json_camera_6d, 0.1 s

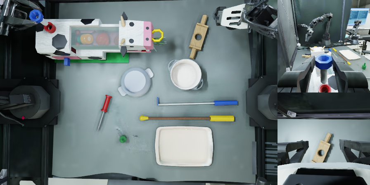R 277 -254 679, -21 -47 85, 98 -11 19, 62. L -298 -220 607, 97 25 -7, -26 97 -2, 33. Camera 859, -5 -3 -100
{"right": {"position": [0.277, -0.254, 0.679], "rotation": [-0.002, -0.874, -0.486, 0.977, -0.106, 0.186], "gripper": 0.062}, "left": {"position": [-0.298, -0.220, 0.607], "rotation": [-0.059, -0.040, -0.997, -0.255, 0.967, -0.024], "gripper": 0.033}}

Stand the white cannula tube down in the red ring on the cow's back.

{"right": {"position": [0.277, -0.254, 0.679], "rotation": [-0.002, -0.874, -0.487, 0.977, -0.105, 0.186], "gripper": 0.062}, "left": {"position": [-0.298, -0.218, 0.617], "rotation": [-0.069, -0.064, -0.996, -0.261, 0.964, -0.044], "gripper": 0.000}}
